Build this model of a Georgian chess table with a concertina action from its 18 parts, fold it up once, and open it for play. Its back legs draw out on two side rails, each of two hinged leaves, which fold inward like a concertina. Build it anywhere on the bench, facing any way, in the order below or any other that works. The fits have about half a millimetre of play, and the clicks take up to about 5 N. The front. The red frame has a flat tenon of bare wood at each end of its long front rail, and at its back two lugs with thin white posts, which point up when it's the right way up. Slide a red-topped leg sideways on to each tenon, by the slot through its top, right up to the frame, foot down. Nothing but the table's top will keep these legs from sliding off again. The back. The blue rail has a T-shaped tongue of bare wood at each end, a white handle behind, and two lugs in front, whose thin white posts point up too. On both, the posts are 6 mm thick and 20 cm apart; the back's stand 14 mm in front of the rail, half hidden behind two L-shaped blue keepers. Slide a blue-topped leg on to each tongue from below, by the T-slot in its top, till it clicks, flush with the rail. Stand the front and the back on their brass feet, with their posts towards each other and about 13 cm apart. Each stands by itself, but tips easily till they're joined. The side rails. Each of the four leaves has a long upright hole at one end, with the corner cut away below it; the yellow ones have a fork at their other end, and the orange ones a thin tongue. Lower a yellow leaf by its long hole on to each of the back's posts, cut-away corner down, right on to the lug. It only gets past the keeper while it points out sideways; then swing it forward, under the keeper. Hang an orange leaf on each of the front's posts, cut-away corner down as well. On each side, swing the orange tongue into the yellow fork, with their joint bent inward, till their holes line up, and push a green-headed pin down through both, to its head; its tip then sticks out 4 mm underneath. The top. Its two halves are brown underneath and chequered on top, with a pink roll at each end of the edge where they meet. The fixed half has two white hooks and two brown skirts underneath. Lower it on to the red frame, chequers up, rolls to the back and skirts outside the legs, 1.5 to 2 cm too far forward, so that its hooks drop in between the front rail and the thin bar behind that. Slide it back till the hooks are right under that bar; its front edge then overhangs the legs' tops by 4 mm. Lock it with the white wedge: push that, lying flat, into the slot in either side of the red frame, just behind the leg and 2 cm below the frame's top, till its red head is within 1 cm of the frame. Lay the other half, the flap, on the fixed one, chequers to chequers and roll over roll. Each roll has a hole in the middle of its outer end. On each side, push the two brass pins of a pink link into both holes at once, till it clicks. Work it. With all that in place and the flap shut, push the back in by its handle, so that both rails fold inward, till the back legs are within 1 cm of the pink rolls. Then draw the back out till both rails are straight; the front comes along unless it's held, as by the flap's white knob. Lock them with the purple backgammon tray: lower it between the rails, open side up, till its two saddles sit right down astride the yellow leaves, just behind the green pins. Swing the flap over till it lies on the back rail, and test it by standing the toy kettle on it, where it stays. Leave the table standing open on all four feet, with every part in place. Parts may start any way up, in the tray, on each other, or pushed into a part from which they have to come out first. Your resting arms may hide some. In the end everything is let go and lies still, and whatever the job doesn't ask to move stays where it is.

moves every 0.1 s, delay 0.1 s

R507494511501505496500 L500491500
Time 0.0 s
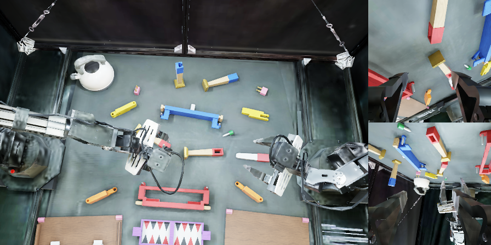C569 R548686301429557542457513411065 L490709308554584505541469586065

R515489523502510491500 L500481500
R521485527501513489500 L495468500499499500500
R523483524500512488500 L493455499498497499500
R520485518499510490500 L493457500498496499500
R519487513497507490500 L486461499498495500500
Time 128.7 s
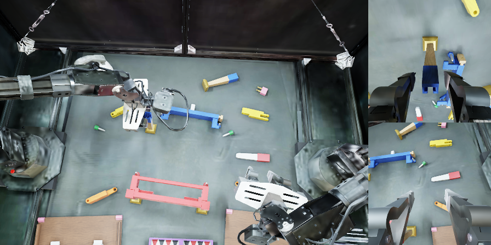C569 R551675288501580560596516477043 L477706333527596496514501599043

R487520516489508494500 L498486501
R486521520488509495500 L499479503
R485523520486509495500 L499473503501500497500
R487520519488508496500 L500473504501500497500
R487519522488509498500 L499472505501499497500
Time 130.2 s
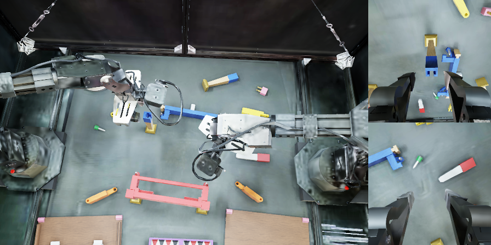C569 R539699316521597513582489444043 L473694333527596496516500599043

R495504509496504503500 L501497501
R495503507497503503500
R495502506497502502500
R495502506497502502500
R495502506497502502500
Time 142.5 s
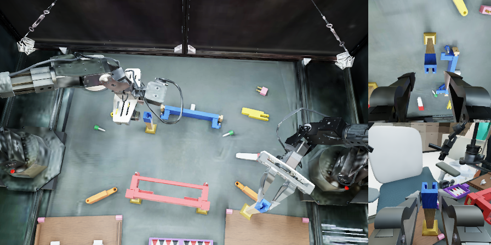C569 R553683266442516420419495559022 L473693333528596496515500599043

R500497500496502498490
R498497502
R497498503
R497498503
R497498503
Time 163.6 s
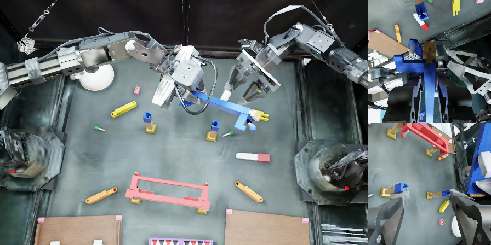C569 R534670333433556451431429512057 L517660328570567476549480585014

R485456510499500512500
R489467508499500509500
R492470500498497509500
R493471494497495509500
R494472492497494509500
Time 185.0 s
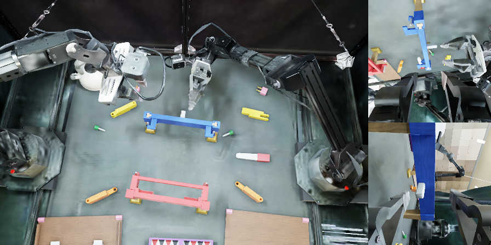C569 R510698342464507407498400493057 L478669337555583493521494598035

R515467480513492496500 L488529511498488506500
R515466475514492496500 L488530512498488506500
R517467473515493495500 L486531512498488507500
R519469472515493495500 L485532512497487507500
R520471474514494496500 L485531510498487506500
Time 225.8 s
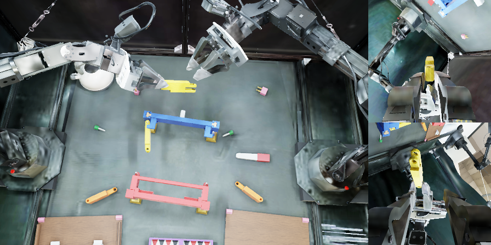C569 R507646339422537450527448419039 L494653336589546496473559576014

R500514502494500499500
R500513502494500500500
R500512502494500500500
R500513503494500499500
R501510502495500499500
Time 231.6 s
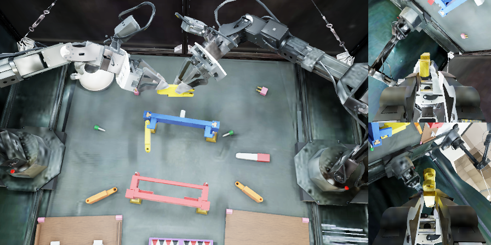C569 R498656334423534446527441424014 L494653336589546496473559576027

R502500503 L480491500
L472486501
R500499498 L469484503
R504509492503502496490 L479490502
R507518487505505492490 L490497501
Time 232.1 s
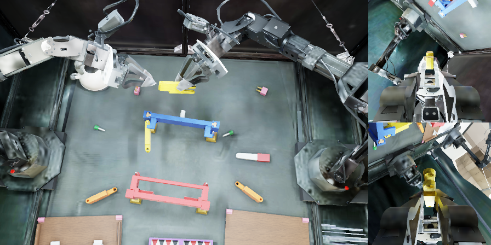C569 R499656335422534447526441423014 L486649336589546496473559576027

R508521485506506491490 L497501500
R508522484505504492490
R509519487505503493490
R509518490504503494490
R508516490503502494490
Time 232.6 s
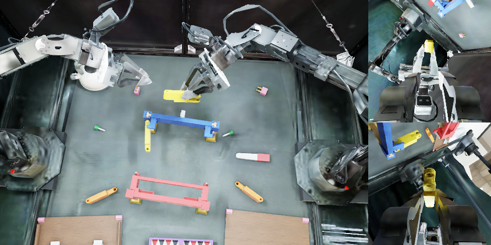C569 R502661331422546456514446417014 L484648336589546496473559576027

R506514491502501495490
R506514492502501496490
R505514492502501496490
R506514491502501496490
R505513492502501496490
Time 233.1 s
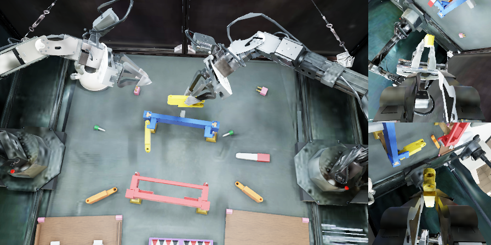C569 R504665330423551461509449415014 L484648336589546496473559576027

R504511493501500497490
R502509495
R501508495
R501507496
R501507495
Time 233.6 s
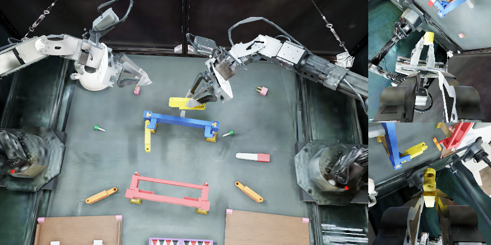C569 R505666329424552462508450414014 L484648336589546496473559576027

R501505496
R500504498
R500503499
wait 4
R510511496505503496490
R520523491510506493490
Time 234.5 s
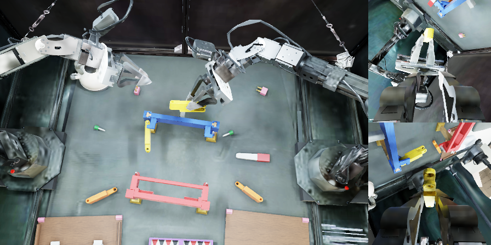C569 R506668328425554463507450414014 L484648336589546496473559576027

R516516491509505494490
R519516492510505495490
R525520493512506495490
R525521494513505495490
R527521494514505496490
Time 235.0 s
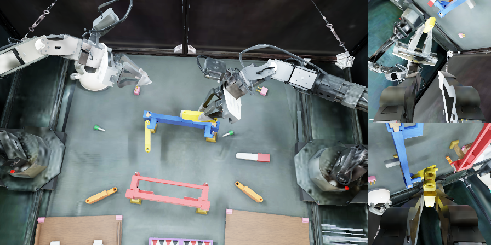C569 R515677324428566478495463407014 L484648336589546496473559576027

R531523495515505496490
R528520496514505497490
R528519497515503498490
R527518499515503499490
R525516499513502500490
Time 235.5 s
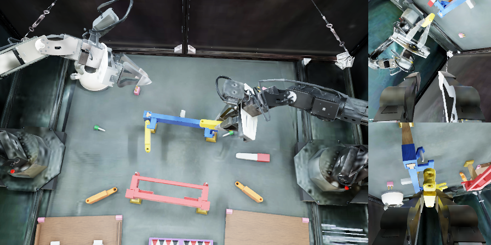C569 R527686321430572497488484402014 L484648336589546496473559576027

R518512499509502500490
R514511500508501500490
R512511500507501500490
R511511501506501500490
R509509501505500500490
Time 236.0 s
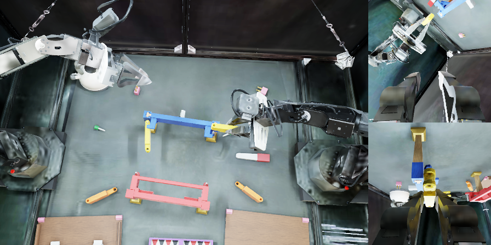C569 R535690320430571508486498401014 L484648336589546496473559576027

R505507500504500500490
R503508500
R501510500
R500511501
R500511501
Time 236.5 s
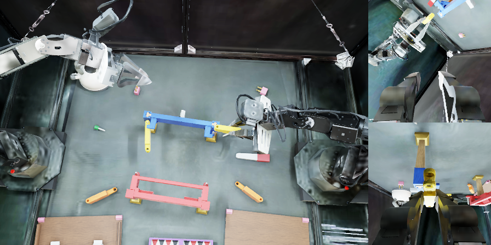C569 R537692320429569511486502401014 L484648336589546496473559576027

R500509501
R500507500
R499505501
R500505501
R500504501
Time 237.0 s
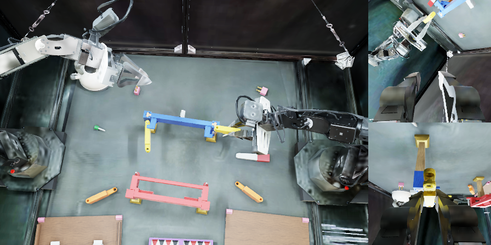C569 R537694320429569512485502401014 L484648336589546496473559576027

R500504501
R500503501
hold
hold
hold
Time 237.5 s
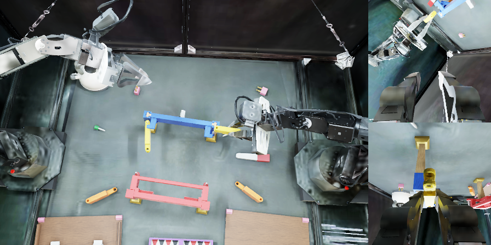C569 R537695320430570511486502401014 L484648336589546496473559576027

hold
R498501499
R497502499500501500490
R498504499
R498505499
R500507499
R500507499
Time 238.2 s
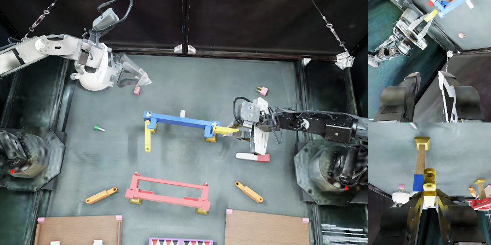C569 R536696320430570512485502401014 L484648336589546496473559576027

R500506499
R500506499
R500506499
R500506499
R500504499
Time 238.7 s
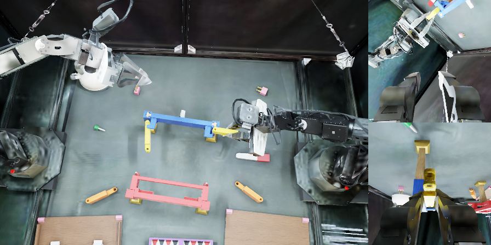C569 R536699320430570512485502401014 L484648336589546496473559576027

R501503499
R501502500
R501502499
R501502499
R501502500
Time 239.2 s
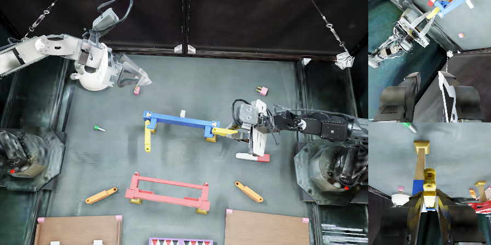C569 R536699320429570512485502401014 L484648336589546496473559576027

R501502500
R501502500
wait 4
R500503500
R500507500
R499506500
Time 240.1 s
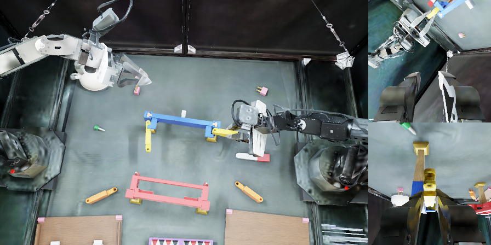C569 R536700320430570512486502401014 L484648336589546496473559576027

R499505501
R498505501
R498505501
R498505501
R498505500
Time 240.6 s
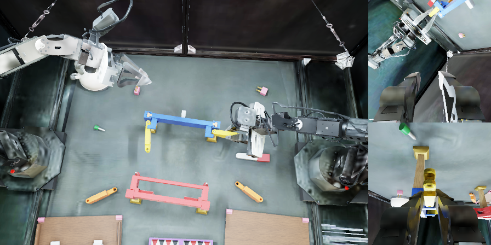C569 R536703320430571512486502401014 L484648336589546496473559576027

R498504501
R499502500
hold
hold
hold
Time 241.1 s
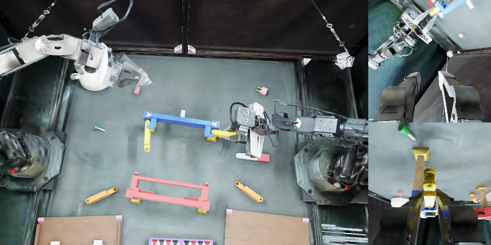C569 R535704320430570512485502401014 L484648336589546496473559576027

hold
R501502500
R501502499
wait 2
R500499500
R499497500
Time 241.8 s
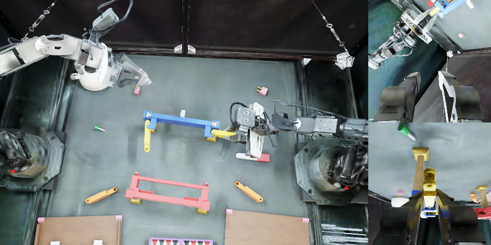C569 R535704320430570512485502401014 L484648336589546496473559576027

R500497500500500499514
hold
R499498500
R498496500500500502492
R498495500500500502491
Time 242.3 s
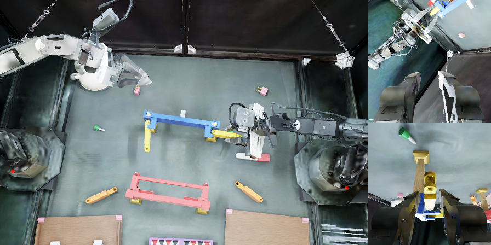C569 R536705320431572512485502401025 L484648336589546496473559576027

R498495501500500502494
R498496501
R499497501
R499498501
R500499501500501498500
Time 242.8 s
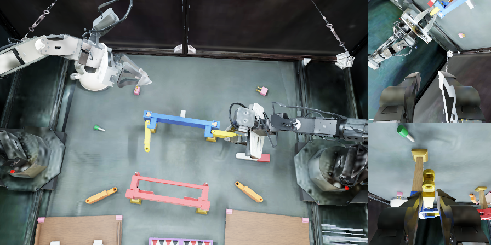C569 R535704320430571511485501401018 L484648336589546496473559576027

R500499501499501497500
R499499500500500496500
R498498499500500495500
R498498499501500495500
R498498498501499494500
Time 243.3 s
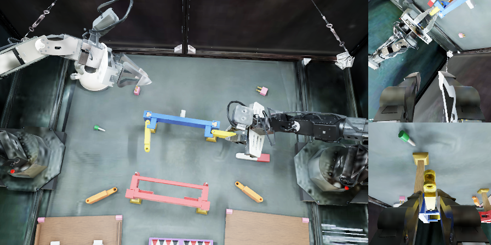C569 R536705320435575512482500402018 L484648336589546496473559576027

R498499498501500493500
R498498498500501492500
R498499498500502491500
R498499497500503489500
R499499496499505486500
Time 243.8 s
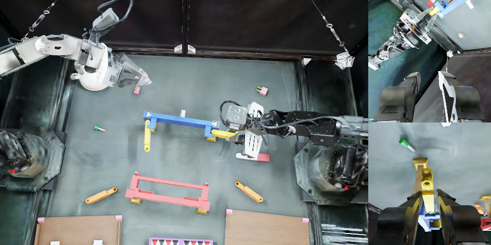C569 R537705319445582512478499403018 L484648336589546496473559576027

R499499496498506484500
R499498496499509489500
R498498495500512494500
R497497494501513499500
R496497493502513500500
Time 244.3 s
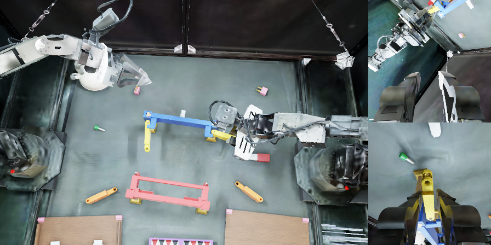C569 R538706317461591515462500407018 L484648336589546496473559576027

R495497493502514501500
R494497493502514501500
R494497493502515501500
R494497493502516501500
R492497492502517501500
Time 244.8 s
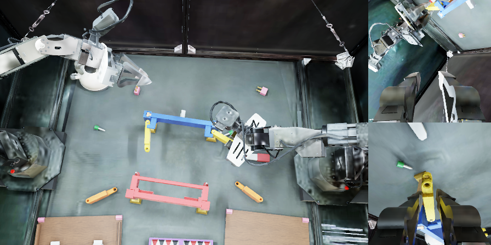C569 R537706314467591524440500420018 L484648336589546496473559576027

R491496491502519501500
R491496492502520501500
R490497491502520501500
R488496492502520501500
R489497493502521501500
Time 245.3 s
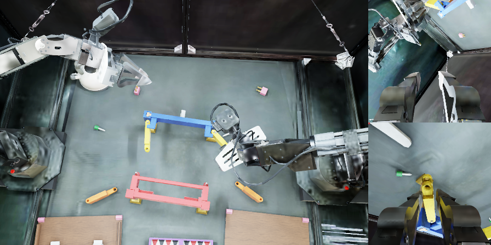C569 R535706311477591534418500443018 L484648336589546496473559576027

R488496494502521501500
R487496495502521501500
R486495496502521501500
R486496496502521501500
R486496497502521502500
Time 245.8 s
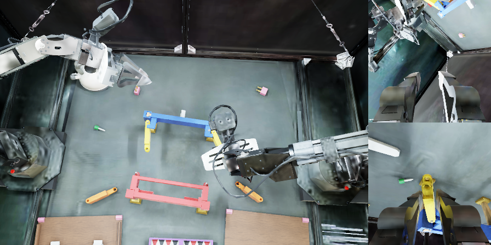C569 R531706309490591540403501474018 L484648336589546496473559576027

R486496497501521502500
R486496498501522502500
R486496500501521501500
R490496500502514501500
R491495502502513501500
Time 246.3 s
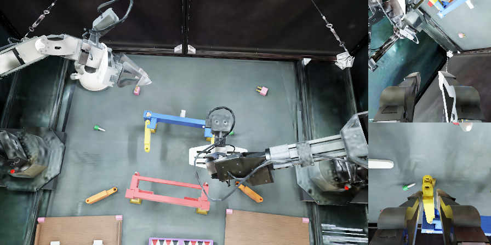C569 R527706308503591542400501505018 L484648336589546496473559576027

R491495502501514502500
R491495503501515502500
R491495505502516502500
R490495506502517502500
R492495505502512502500
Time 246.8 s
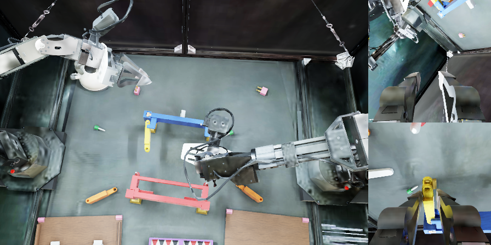C569 R524706308512591540403501526018 L484648336589546496473559576027

R495495504501506502500
R496494504502503502500
R497494504502502502500
R497494504
R497494504
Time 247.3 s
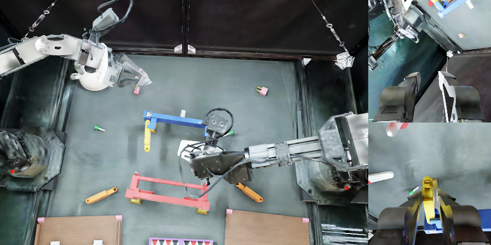C569 R523706308515591539405501533018 L484648336589546496473559576027

R498495503
R498496502
R499497502
R499498501
hold
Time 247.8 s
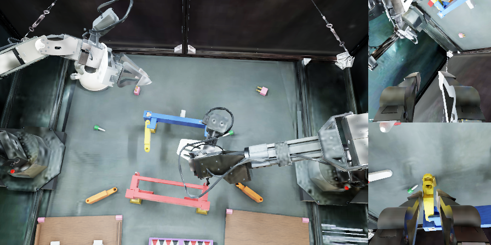C569 R522705309514590541406500533018 L484648336589546496473559576027

hold
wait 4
R500500500500500500512
R500500500500500500512
R500500500500500500508
hold
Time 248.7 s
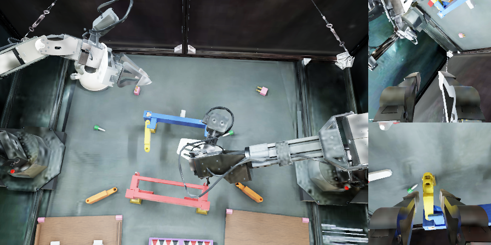C569 R522705309514590541406499533029 L484648336589546496473559576027

hold
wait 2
R499492496
R498483492
R501477485497495498500
R504475479494490497500
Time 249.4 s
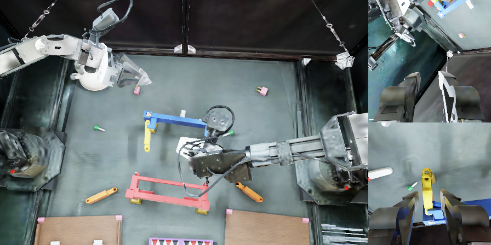C569 R522701308514590541406499534029 L484648336589546496473559576027

R511482477491485496500
R516489478489482495500
R520496481488481495506
R522501482488481495506
R522504483488480496500
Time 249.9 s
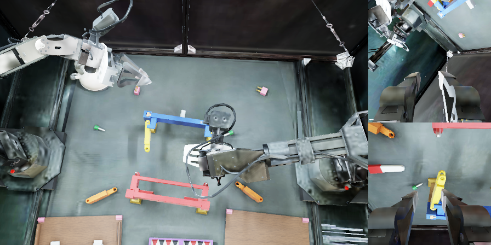C569 R526694301510595530401507512033 L484648336589546496473559576027

R523505484488480496500
R524507485488480496500
R524508485489481496500
R523512486489481496500
R523515485489481496500
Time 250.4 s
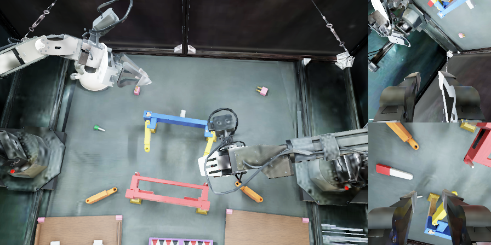C569 R535694294506598517403510479035 L484648336589546496473559576027

R522518486489482495500
R520519487490484495500
R516518490492488495500
R514516492494491496500
R512515493495492496500
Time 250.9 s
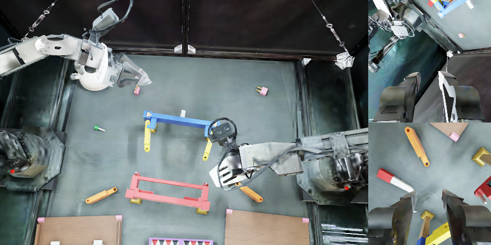C569 R541699289508600505411509455035 L484648336589546496473559576027

R510514494496493496500
R509513495496494496500
R509513495496495497500
R509514496497495496500
R510513495497495496500
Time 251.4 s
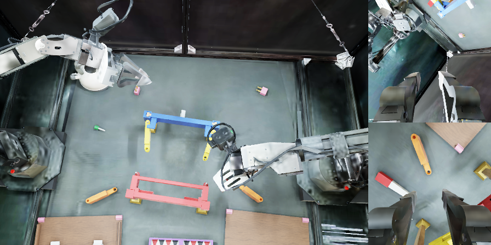C569 R544702287509600500416508447035 L484648336589546496473559576027

R508511496498497496500
R506510497498498497500
R505509498499499497500
R505508498
R505508499
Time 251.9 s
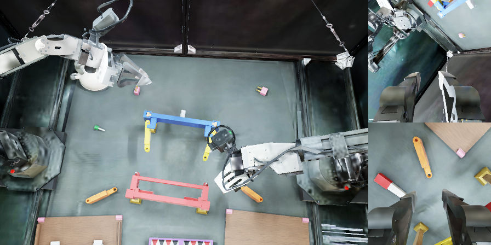C569 R545703286510599499418508444035 L484648336589546496473559576027

R505508498
R504507499
R502504499
R501502500
hold
